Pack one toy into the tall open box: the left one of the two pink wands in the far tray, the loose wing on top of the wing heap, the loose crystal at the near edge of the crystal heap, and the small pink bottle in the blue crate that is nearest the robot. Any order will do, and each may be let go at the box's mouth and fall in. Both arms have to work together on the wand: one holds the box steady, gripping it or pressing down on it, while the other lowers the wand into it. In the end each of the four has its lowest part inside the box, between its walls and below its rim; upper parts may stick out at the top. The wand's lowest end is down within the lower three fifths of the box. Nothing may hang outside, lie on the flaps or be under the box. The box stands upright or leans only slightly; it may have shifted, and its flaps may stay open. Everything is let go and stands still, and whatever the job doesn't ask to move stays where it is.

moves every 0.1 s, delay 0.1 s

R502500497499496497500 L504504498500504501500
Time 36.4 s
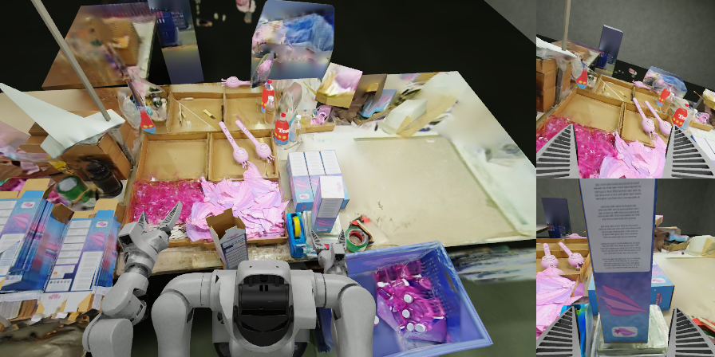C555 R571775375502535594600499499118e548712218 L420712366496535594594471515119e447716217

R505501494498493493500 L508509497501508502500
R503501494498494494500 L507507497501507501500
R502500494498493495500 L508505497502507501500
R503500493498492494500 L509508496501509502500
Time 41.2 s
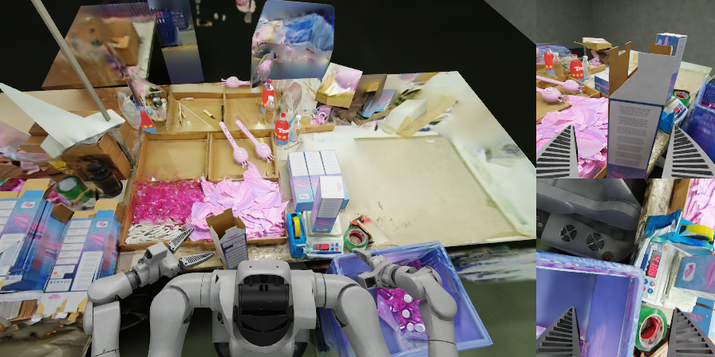C555 R601779340482589541467455583118e597709225 L452749350568538563570493429119e424706219

R503501497499497497500 L502504497
R503500497499498497500 L502503498500502500500e488482504
R503501497499497497500 L502504498500503500500e485477505
R502501497499498498500 L502504497
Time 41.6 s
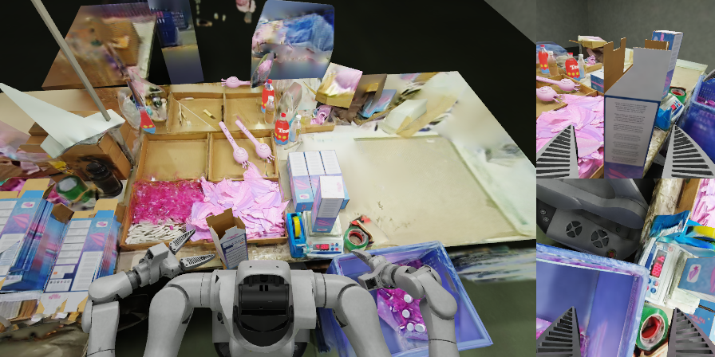C555 R602779339484590540462457582118e597709225 L453750349570538560567493426119e421700220

R503501497499498497500 L502503498
R504501496499497497500 L502503498500502501500
R502501497499497498500 L501502499e492488504
R503501497499498497500 L501502499e491487504
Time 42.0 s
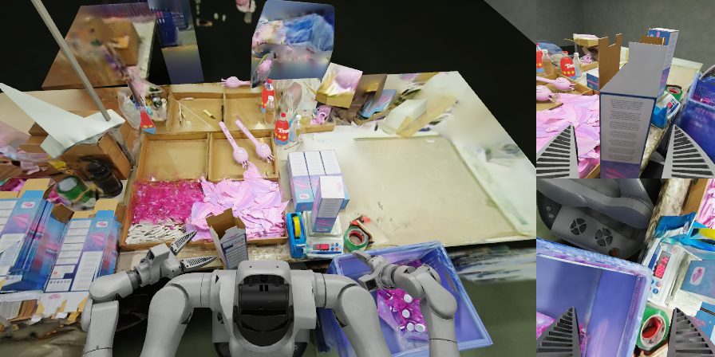C555 R602779338485591539459459581118e598708226 L453751349571539559566493425119e418697221

R504501496499497497500 L502503498499502500500
R502501497499498498500 L501502498
R503501497499498497500 L501502498
R504501497499497497500 L502503498500502500500
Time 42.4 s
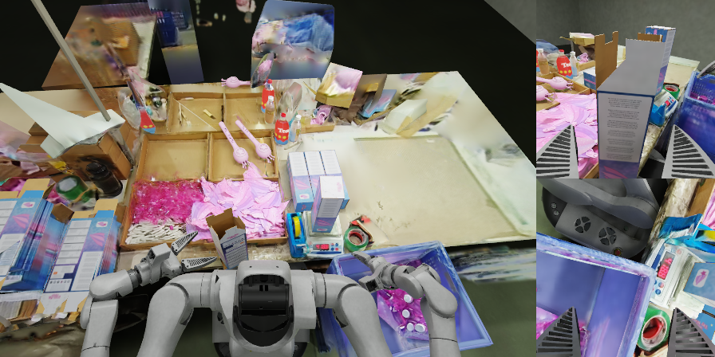C555 R603779338487592538456461580118e598708226 L454752348572539557564493424119e415694222

R503501496499497497500 L502504498
R504501496499497496500 L502504498500502501500
R502500497499498497500e502494500 L501502499e495495503
R501500498e502494500 Le496495502
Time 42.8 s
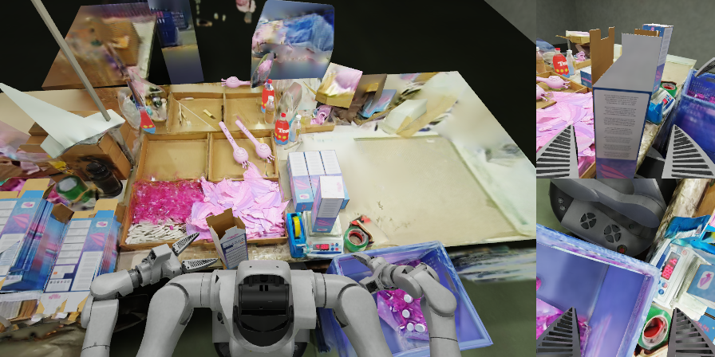C555 R604779337489593536451463579118e599707226 L455753348573540555562493422119e415694222

hold
hold
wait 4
L503500504502501499500e495503503
L511499514507501496500e485508509
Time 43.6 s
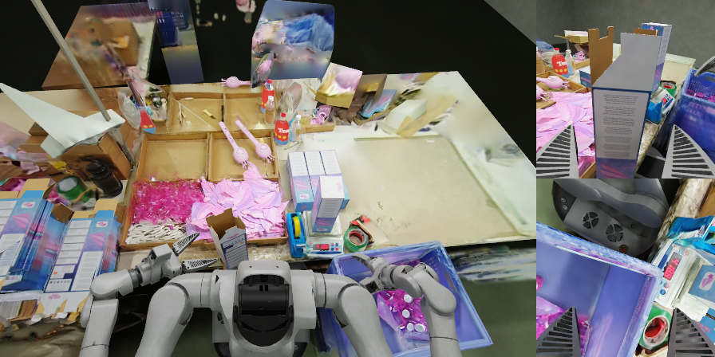C555 R604780336489593536451464579118e599706226 L455753348574539555562493422119e412694224

L520498524511501494500e476513515
L525497525513501492500e471516520
L526497520511502492500e473515521
L518498512507501495500e482510515
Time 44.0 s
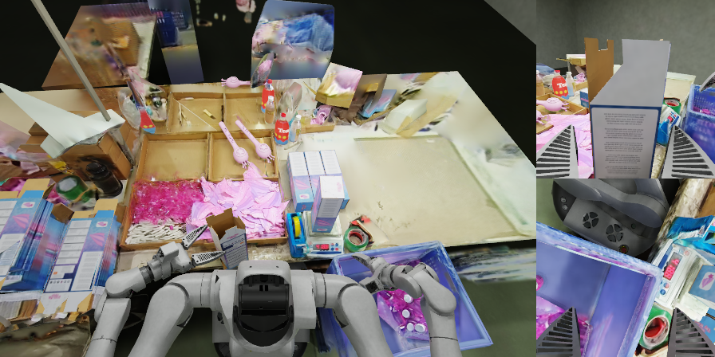C555 R604780336489593536451464579118e599706226 L465752357577521560561498421119e405698228

L508499504503501499500e493504507
hold
hold
hold
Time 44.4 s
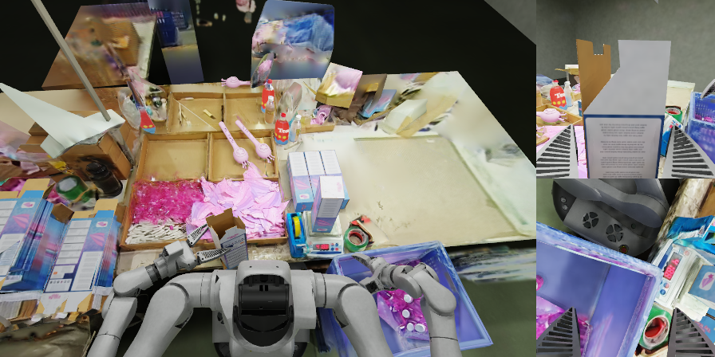C555 R604780336489593536451464579118e599706226 L467752358578519560561499421119e401700231

hold
L500500500500500500493
L500500500500500500493
L500500500500500500485
L500500500500500500485e503505498
L500500500500500500485e503505498
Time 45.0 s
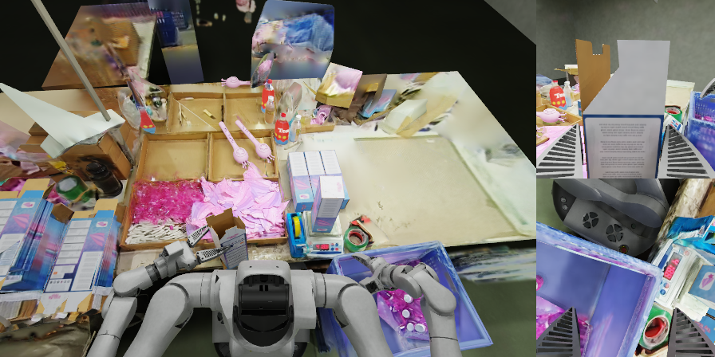C555 R604780336489593536451464579118e599706226 L467752358578518559561499420104e401700231

L500500501500500500485
L501500500500500500485
L501500500500500500485
L500500500500500500493
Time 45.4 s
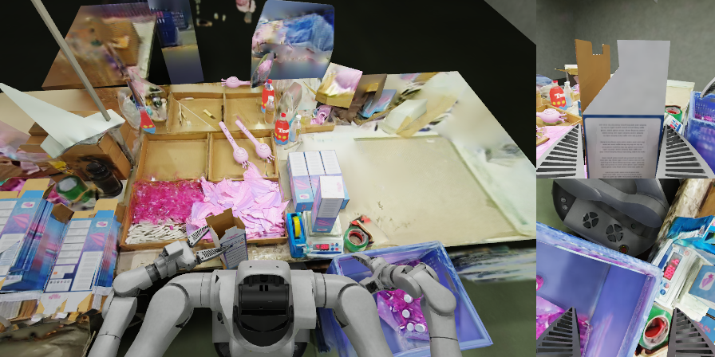C555 R604780336489593536451464579118e599706226 L467752358578519560561500421101e402701231

L500500500500500500493
L500500500500500500493
R504504501500501501500e502502501
R516515501499505501500e503507503
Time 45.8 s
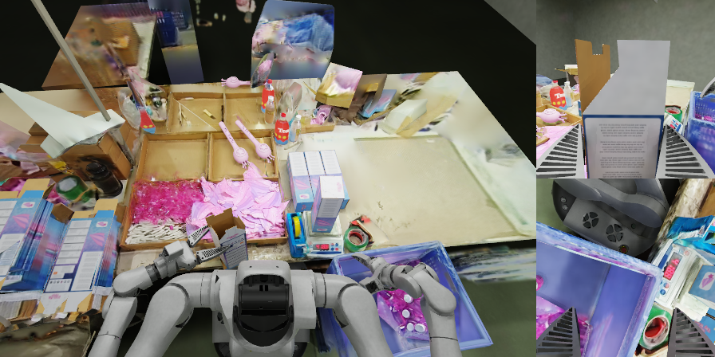C555 R605780337489593536451464579118e599707226 L467752359578519560561500421101e402701231

R529531499497511502500e503514505
R539547495496515503500e503520506
R545564486493517503500e503524508
R544578475490518502500e503525509
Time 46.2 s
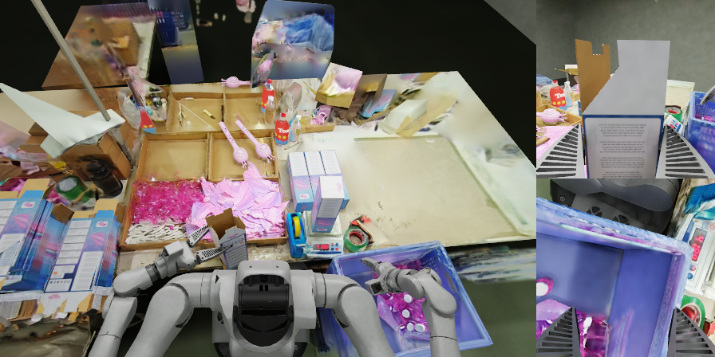C555 R619799332493595530468469590118e600713228 L467752359578519560561500421101e402701231

R538586464488517500500e502525509
R531587454486514499500e501523509
R524580449485511498500e502521510
R517567450486508497500e502517508
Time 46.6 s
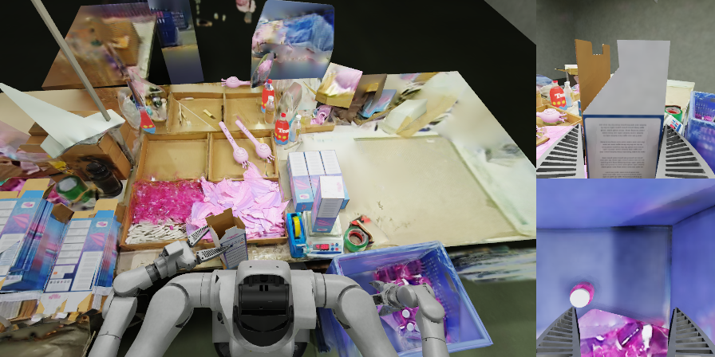C555 R633835313499599511487489599118e601721231 L467752359578519560561500421101e402701231

R511550459489505497500e501512506
R507530474494502498500e501508504
R503512491e501504502
R499503499
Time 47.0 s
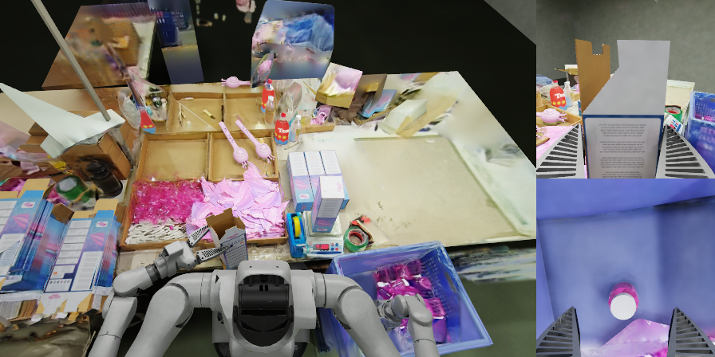C555 R636849301503600501491500600118e601725233 L467752359578519560561500421101e402701231

R498501500
R498502500
R498502500
R498501500
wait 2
R499506500500503501493 L500498500
R499512500500505502493 L500495500
R499513501500506502485 L500493500
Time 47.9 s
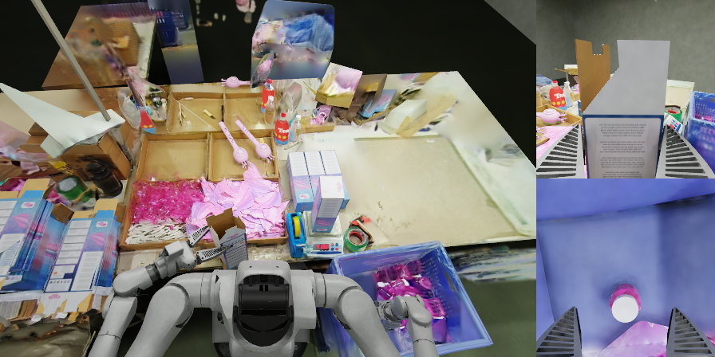C555 R636851300502600500494500600111e600727234 L467751359578519559561500420101e402701230

R499513502500506501485 L500491500e506501495
R499513502500506501485 L502492501500502499490e501505499
R500513501500506502485e504504505 L504492503500503499490
R500513501500506502485e504503505 L506495505500505500490
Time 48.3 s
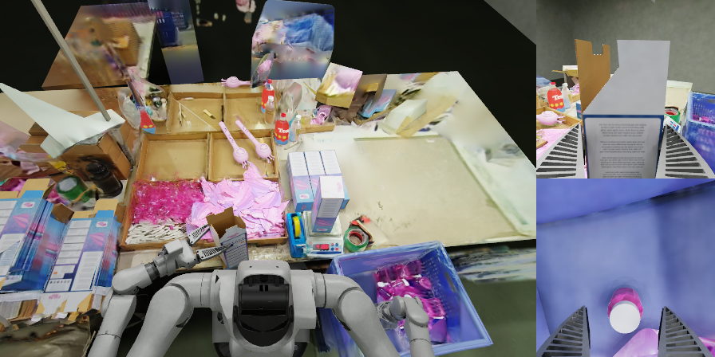C555 R635857300499600500502500600085e600730236 L468748359580519558559500419101e401702231

R501513501500506501487 L508498505500507500490
R500509502501504501493 L509499505500508499490
R500505502 L509499505500507499490
R498504501 L509499506500507500490
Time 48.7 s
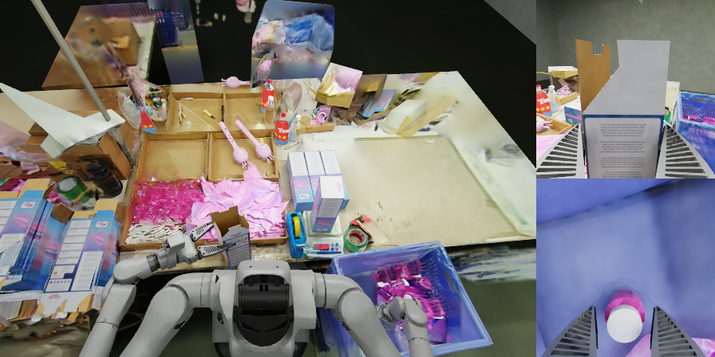C555 R636861300499600500507500600072e601732237 L471748360585519549550499414101e395705238

R497505501 L509499505500508500490
R499503501500500500493 L509499505500508500490
R500501500500500500493 L509499506500507500490
R501500500500500500485 L509499506500507499490
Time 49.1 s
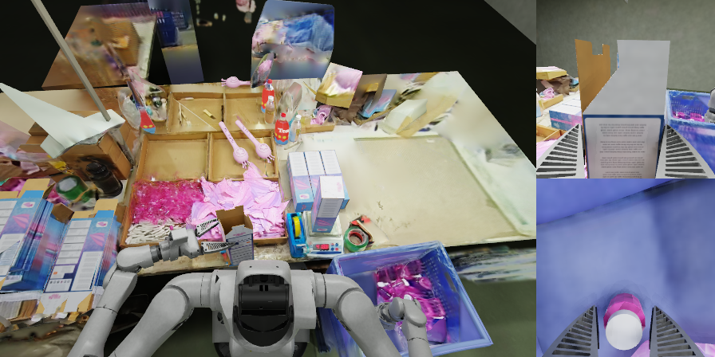C555 R636862301498600500507500600065e601733237 L475748362590519540541500409101e388707247

R500500500500500500485 L509499505500508499490
R500500500500500500485 L505499504500505500490
R500500500500500500485 L505500504500504500490
R500500500500500500485 L506501504500504499490e490496521
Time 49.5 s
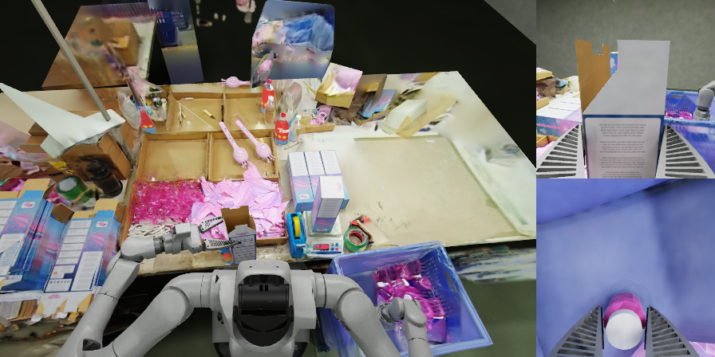C555 R636862300498600500508500600055e601733237 L478748363593519532533499406100e384708255

R500499501500500500493 L504500503500503499490e492494516
R500497501500500500493 L501500502
R500494500500500500493 L500501501
R501492499 L500501501
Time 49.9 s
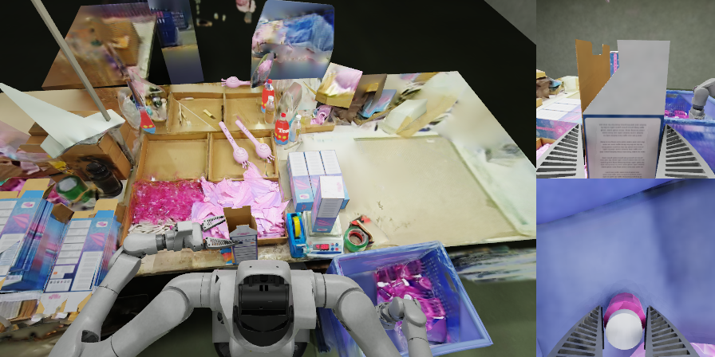C555 R636861301499600501507499600055e601732237 L479749363594519529530499405100e382707259

R500493498
R499494498 L499501502
R499494498e504492498 L499501502
R500495498e505491498 L499501502e497495506
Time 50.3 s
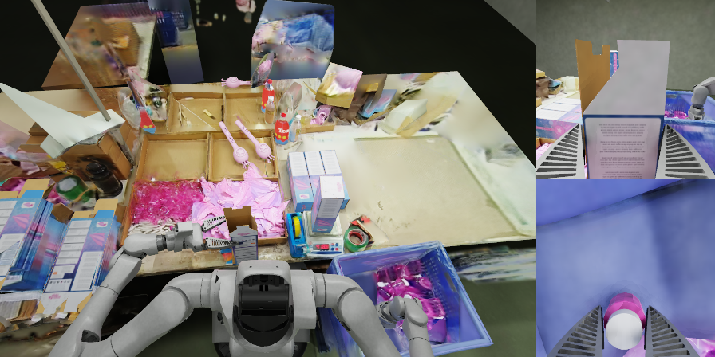C555 R635859301498600501507500600055e601731237 L480750363594518529530499405100e382707260

R502495498 L499501502e497494506
R501495499
R500495500 L499500502
R500494500 L499500502
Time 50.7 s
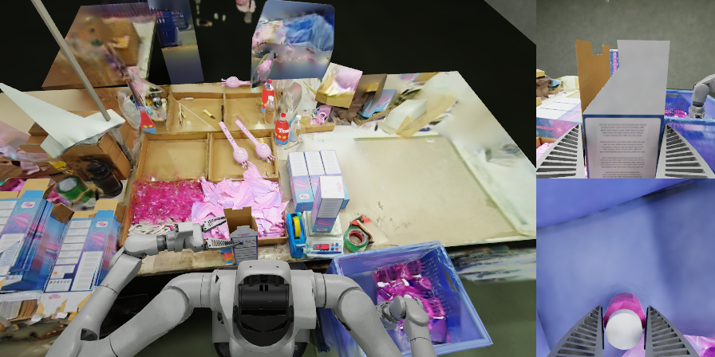C555 R635857301499600501507499600055e602729236 L480751363594519529530499405100e381706261

R501494498 L499501502
R500495498 L499501502
R500495498 L499501502
R500494498 L499501502
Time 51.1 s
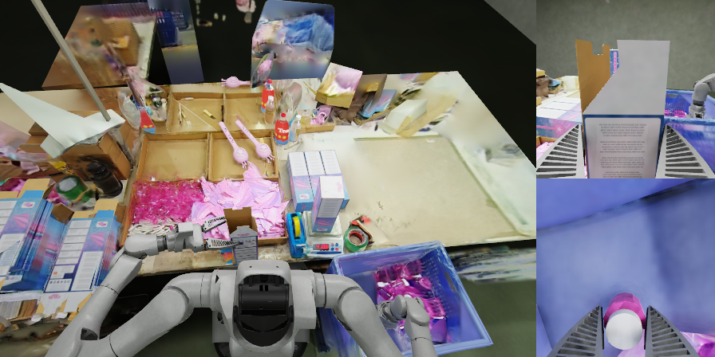C555 R636856301499600501507499600055e602728236 L480751363594518529530499405100e381706261

R500496498 L499501502
R500498498e504494500 L499500502
R500499498e504494500 L499499502e498496504
R500499498 L499499502e498496504
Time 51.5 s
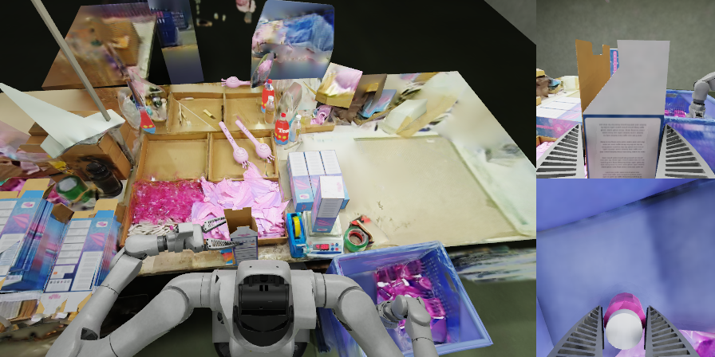C555 R636855301499600501507500600055e603727235 L480752363594518529530499405100e381706261

hold
hold
hold
hold
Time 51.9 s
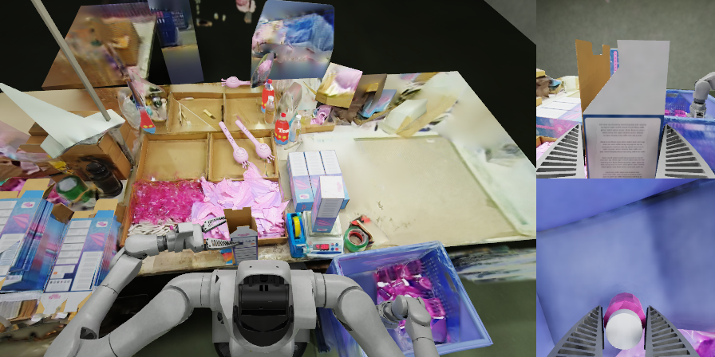C555 R636855301498600500507500600055e603726235 L479752363594518530530499405100e381706262

hold
hold
hold
R497493509502500501490e500500500
R488474532507501504490e498499498
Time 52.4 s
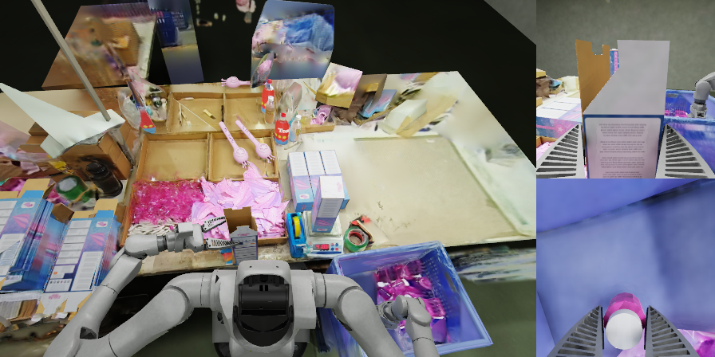C555 R635854302498600502508499600055e603726235 L479751364594518530530499405100e381705262

R476446555513501508490e495497494
R465421569518499510490e491494491
R457402568520496509490e488492488
R451393555520492508490e486490486
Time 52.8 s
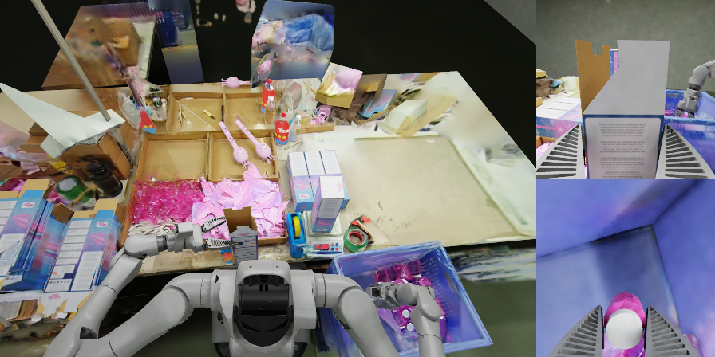C555 R623822330485596526509475597055e601724233 L479751364594518530530499405100e381705262

R447398537517489505490e486489486
R448414519512487502490e487489487
R455437506508488501490e489491490
R471465500504493500490e492494493
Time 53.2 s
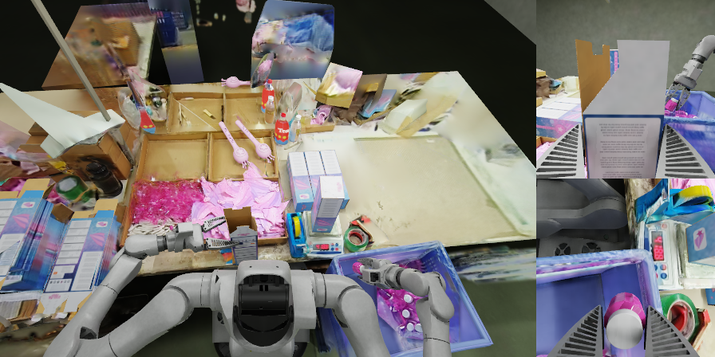C555 R602786341474588541496457590055e597720228 L479751364594518530530499405100e381705262

R489488498501497500490e496497497
R498498498
R501500498
hold
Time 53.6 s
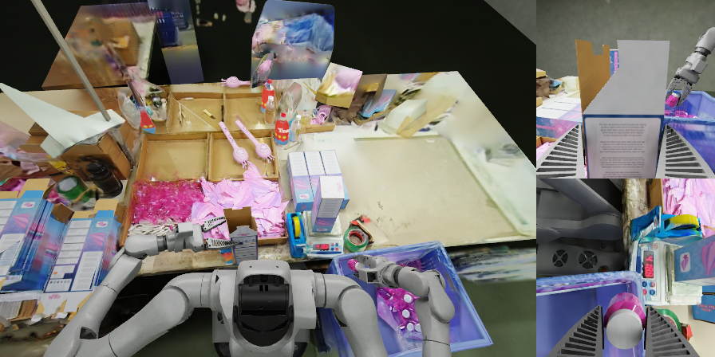C555 R599783341473587541493456589055e596720228 L479751364594518530530499405100e381705262

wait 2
R494498505502500501490e500503501
R475490523506499507490e504511506
R449477546511497516490e512522516
R428461562515495523490e518531526
R412443568517494529490e521537534
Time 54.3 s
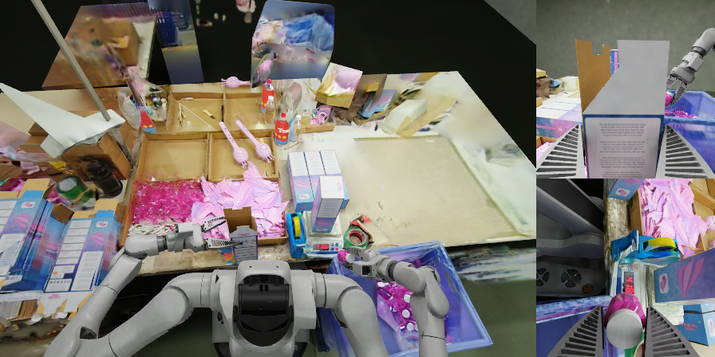C555 R580774355455574550501444583055e599726234 L479751364594518530530499405100e381705262

R402425565517492533490e524539543
R398412553514490535490e526539552
R399406537509487535490e527535560
R405408521504485533490e528528567
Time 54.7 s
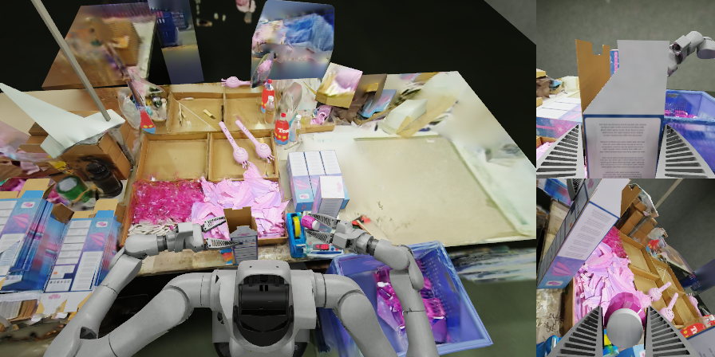C555 R538741376420531551523438575054e608740252 L479751364594518530530499405100e381705262

R413418506498484529490e527519569
R420434494492483523490e525510570
R428454486488483516490e524501568
R437474482486485509490e521492563
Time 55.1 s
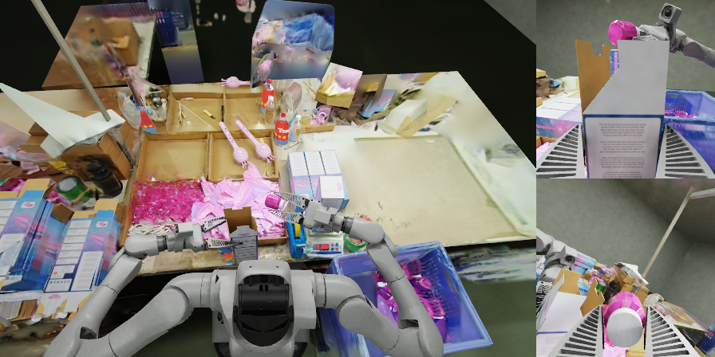C555 R504714375404502529525458587054e618745277 L479751364594518530530499405100e381705262

R447491480485487502490e519485556
R457506481485490497490e516481548
R466516483486492495490e513480539
R476519486488495494490e510481530
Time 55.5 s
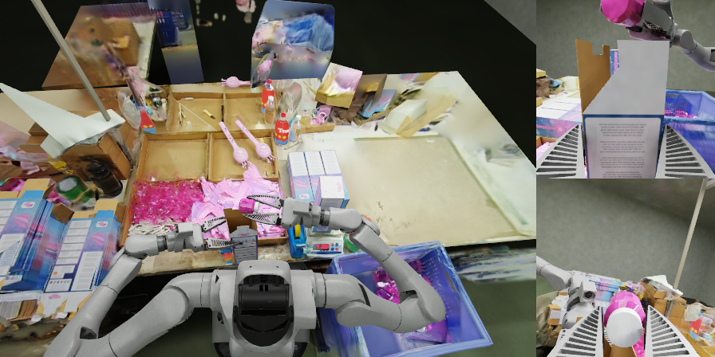C555 R486715366401505513511482598054e624740296 L479751364594518530530499405100e381705262

R485517491492497494490e508484522
R491513494495498495490e504490514
R497506498499499497490e502495507
hold
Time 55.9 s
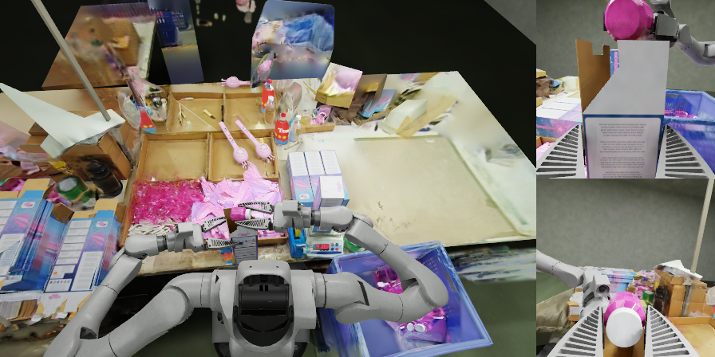C555 R482719363401512509508489599054e626735303 L479751364594518530530499405100e381705262

hold
hold
hold
R500500500500500500526
R500500500500500500526
